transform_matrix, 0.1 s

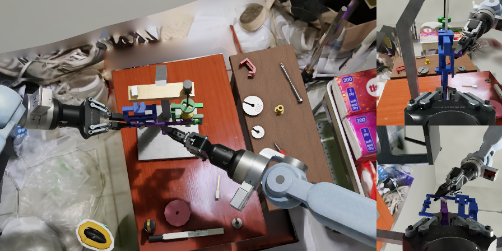R 446 15 248, 58 80 -14, 2 16 99, 13. L 483 94 217, -7 -87 -49, -100 8 0, 11. Camera 108 6 1352, 30 -4 -95, -13 -99 0
right matrix: -0.813 0.019 0.582 0.446 0.577 0.156 0.802 0.015 -0.075 0.988 -0.138 0.248; gripper: 0.013
left matrix: -0.042 -0.997 -0.069 0.483 -0.493 0.081 -0.866 0.094 0.869 -0.002 -0.495 0.217; gripper: 0.011

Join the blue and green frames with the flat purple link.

right matrix: -0.818 0.020 0.575 0.445 0.572 0.129 0.810 0.014 -0.058 0.991 -0.117 0.246; gripper: 0.000
left matrix: -0.042 -0.997 -0.071 0.483 -0.493 0.082 -0.866 0.093 0.869 -0.001 -0.495 0.217; gripper: 0.009
